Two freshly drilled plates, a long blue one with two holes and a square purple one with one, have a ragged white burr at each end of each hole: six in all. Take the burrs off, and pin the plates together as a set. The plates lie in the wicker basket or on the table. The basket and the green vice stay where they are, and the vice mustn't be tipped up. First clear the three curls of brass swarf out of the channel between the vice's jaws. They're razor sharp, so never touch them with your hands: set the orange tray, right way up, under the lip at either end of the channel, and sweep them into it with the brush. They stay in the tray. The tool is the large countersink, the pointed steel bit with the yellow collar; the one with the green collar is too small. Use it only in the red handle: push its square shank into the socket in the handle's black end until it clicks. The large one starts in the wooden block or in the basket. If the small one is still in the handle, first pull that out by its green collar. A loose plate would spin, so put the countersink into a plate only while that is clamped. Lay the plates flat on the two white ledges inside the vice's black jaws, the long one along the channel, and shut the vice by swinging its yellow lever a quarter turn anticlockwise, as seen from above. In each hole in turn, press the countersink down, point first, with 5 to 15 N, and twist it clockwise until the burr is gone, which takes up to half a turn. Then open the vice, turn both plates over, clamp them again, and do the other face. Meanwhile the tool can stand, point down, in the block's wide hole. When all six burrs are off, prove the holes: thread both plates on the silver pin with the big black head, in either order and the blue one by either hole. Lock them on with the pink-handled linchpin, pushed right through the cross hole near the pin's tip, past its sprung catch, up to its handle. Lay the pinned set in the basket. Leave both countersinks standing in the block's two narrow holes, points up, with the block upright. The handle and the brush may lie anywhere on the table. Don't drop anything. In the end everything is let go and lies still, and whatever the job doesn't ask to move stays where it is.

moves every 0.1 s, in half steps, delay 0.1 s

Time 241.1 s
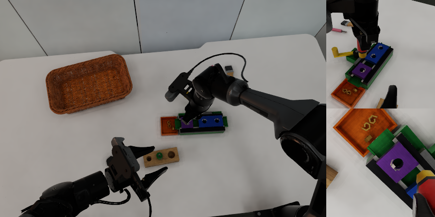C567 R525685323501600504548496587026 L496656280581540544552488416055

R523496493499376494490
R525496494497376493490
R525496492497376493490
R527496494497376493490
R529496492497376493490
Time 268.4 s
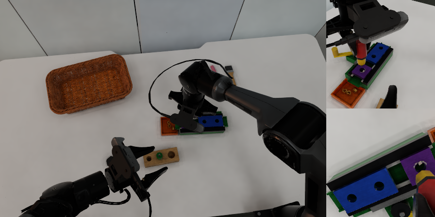C567 R520685322502600497408503538026 L496656280581540544552488416056

hold
hold
hold
hold
hold
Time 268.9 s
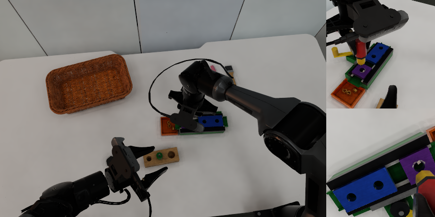C567 R520684322502600497408503538026 L496656280581540544552488416056

hold
R500502500
R498504500
R498506500
R498510500502498500490
R498514500
R498518502
R500524502
R500528502
R500534500
R500538500
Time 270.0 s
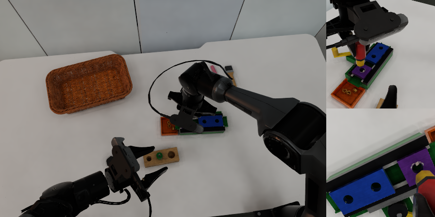C567 R519686322501600498408501538026 L496656280581540544552488416056

R500538500
R500538500
R500530500
R502524500
R502518500
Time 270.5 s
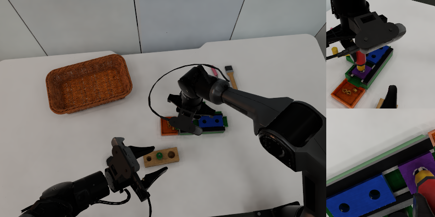C567 R519690322501600498407501538026 L496656280581540544552488416056

R502518498
R502518498
R502516498
R505516497498510498490
R503516496498518498490
R503514496496558499490
R505514495496592501490
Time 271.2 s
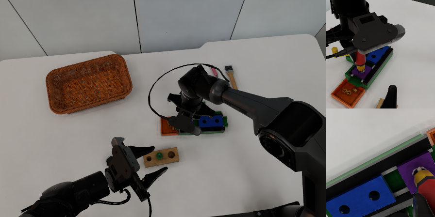C567 R519690322501600499410501544026 L496656280581540544552488416056

R505514495496628501490
R505514495493646503490
R503514494493656505490
R501512494495658505490
R499512494495660505490
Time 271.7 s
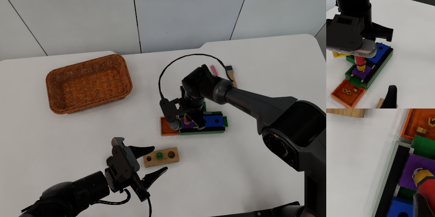C567 R520691321499600498486502599026 L496656280581540544552488416056

R499510496495660505490
R496508497497658506490
R496508499497658506490
R494508499497656506490
R494508501497656504490
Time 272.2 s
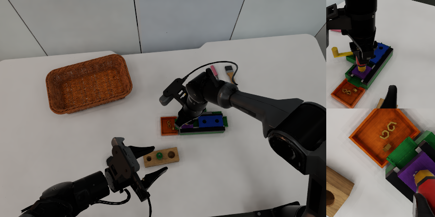C567 R519691320498600499574502567026 L496656280581540544552488416056

R496508501497654504490
R495508503499652504490
R495508503499648504490
R497508504499646504490
R497508504499642504490
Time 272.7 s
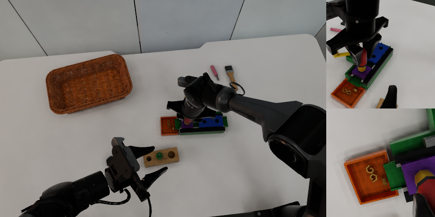C567 R519691320498600501595502469026 L496656280581540544552488416056

R497508504500640502490
R499508504500612502490
R499508504498586500490
R500506502498546500490
R500506502498522498490
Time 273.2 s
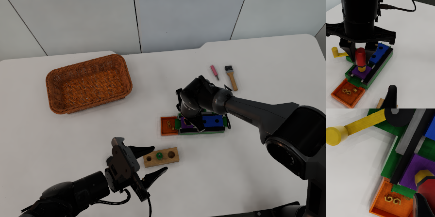C567 R518691321499600503543503410026 L496656280581540544552488416056

R500492502500508498490
R500480502
R500464502
R500448502
R499448504
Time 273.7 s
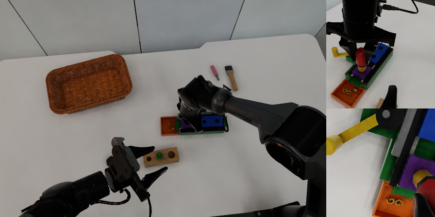C567 R518690320500600501537501407026 L496656280581540544552488416056

R497452506
R497464506
R497472506
R497476508
R497478508
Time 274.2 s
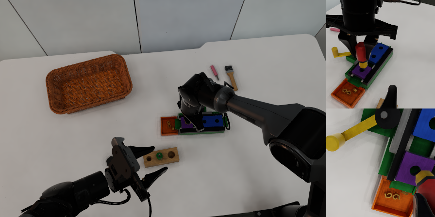C567 R518686320501600501537501407026 L496656280581540544552488416056

R497478508
R499482506
R499488504
R500494502
hold
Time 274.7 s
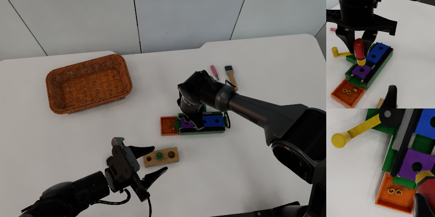C567 R518684321500600503537503407026 L496656280581540544552488416056

hold
hold
R497498506506488503490 L489498517500490500484
R495496509512476504490 L479494533500480500484
R485486518527446508490 L445488571494454499491
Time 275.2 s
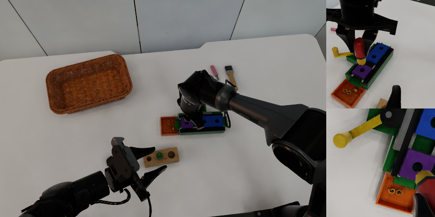C567 R518683321499600504540504408026 L495656282579540546555487417041

R478482523539420512490 L414480603490432499500
R471472522551400509490 L380478614481414493500
R467466521559392509490 L359480609473404488500
R464458513564390503490 L356490576458402480500
R461452506568390502490 L360500544448404470500
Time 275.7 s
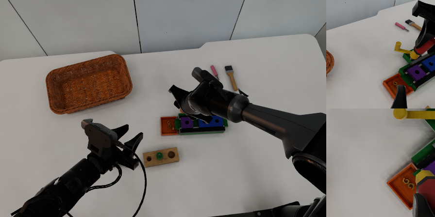C567 R514677325482594529584530455026 L474654301546546576589475461040

R460444496573392499490 L393508502436416456500
R457440488575394497490 L423514473431424445500
R459436476579398495490 L476504444427442431500
R461432466583400496490 L519490428429458419500
R463428452588404495490 L571458417436480410500
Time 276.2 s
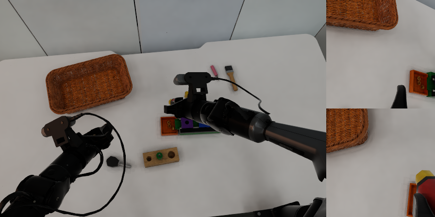C567 R507665322455575549588530536026 L460655297528568567575441529040

R464426442592408495490 L602430414443494405500
R470422429598412496490 L613398417457508407500
R477422422599418498490 L615376422469516409500
R485420411603424501490 L601366428481522420500
R488418403605426503490 L586364434488524428500
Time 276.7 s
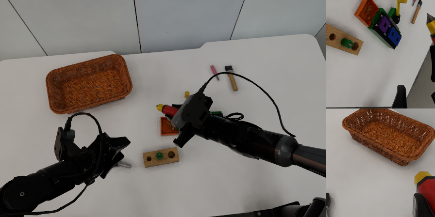C567 R503652310429549550552490585026 L477640284565559548534421551040

R498418391610432506490 L558394452495520449500
R507418384612436510490 L537426465501516468500
R515424381607444514490 L519458479502510484500
R523430384600452519490 L510476485503508492500
R519448412574466517490 L506482489505506497500
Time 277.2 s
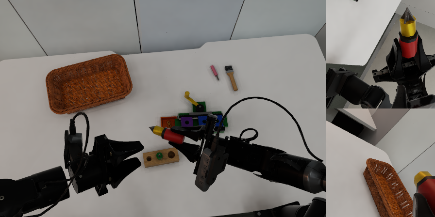C567 R503638289407515534514430570026 L486626278582540541515417553040

R517464442548478515490 L505484491505506497500
R508478471523490509490 L505486493505504497500
R506488487511496508490 L505486491504504499500
R503494492503498507490 L503488492
R503496494 L503492494
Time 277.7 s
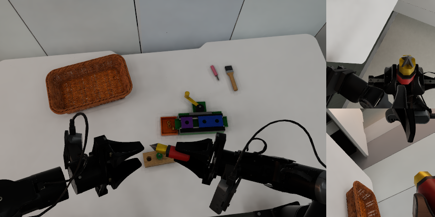C567 R505632280403503524510414549026 L486624277583539541514416552040

R503496496 L503498496
R503496496
R502498498
hold
hold
